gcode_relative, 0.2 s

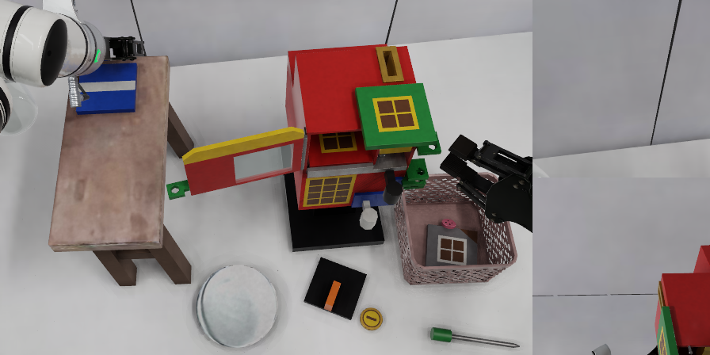R 382 -142 307, 73 69 -1, 0 -1 -100, 29. L 635 219 215, 62 -4 -78, -7 -100 0, 23. Camera 109 81 834, 46 -6 -88, -12 -99 0

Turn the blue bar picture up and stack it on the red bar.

T1 G91 G1 X0.0 Y0.0 Z0.0 A0.0 B0.0 C0.0 S30.2
T2 G91 G1 X-0.2 Y-0.1 Z0.0 A0.0 B0.0 C0.0 S24.0
